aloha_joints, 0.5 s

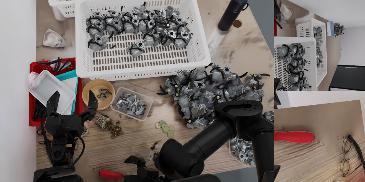R joints -58 -27 97 -139 -94 42 -58, 156 125 56, 18 59 -79, 96 -29 0, 102. L joints 6 9 13 -157 13 69 -10, 481 225 259, 96 -17 -24, -18 -98 -1, 108. Camera 162 69 999, 33 -7 -94, -21 -98 0
[0.104, 0.158, 0.232, -2.741, 0.234, 1.206, -0.181, 1.00, -1.014, -0.470, 1.691, -2.421, -1.639, 0.738, -1.005, 0.95]

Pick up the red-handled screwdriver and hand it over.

[0.104, 0.158, 0.232, -2.741, 0.234, 1.206, -0.181, 1.00, -0.981, -0.433, 1.714, -2.356, -1.584, 0.709, -1.006, 0.60]
